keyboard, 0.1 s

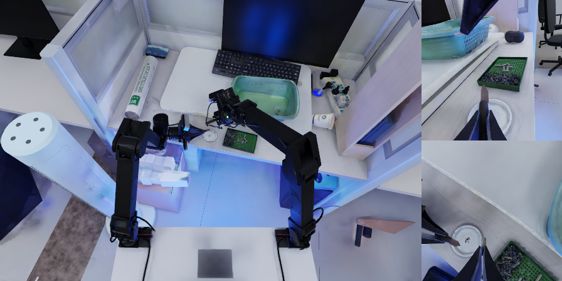R 53 799 589, -26 82 51, 90 0 45, 4. L -26 881 568, 99 9 14, 13 7 -99, 11. Camera 873, 2 86 51, 100 -2 0

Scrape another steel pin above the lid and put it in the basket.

R> d14 r11 w12 i1 e2 j1 x4 L> r1 s1 x11
